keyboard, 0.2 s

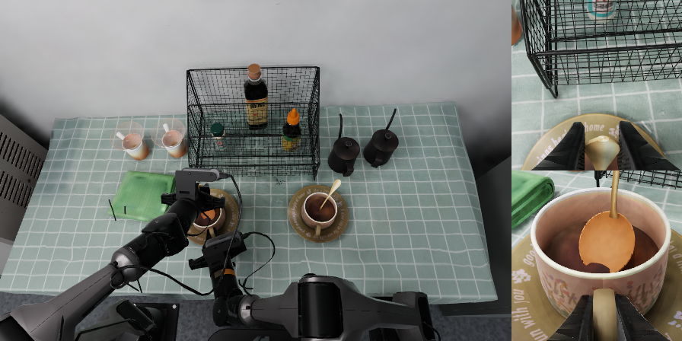R -152 820 210, -30 42 86, 94 -1 33, 11. L -167 714 296, 7 72 69, 100 -1 -10, 16. Camera 873, -4 90 43, 100 5 0

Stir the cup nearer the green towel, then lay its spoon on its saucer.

R> x11 L> x16
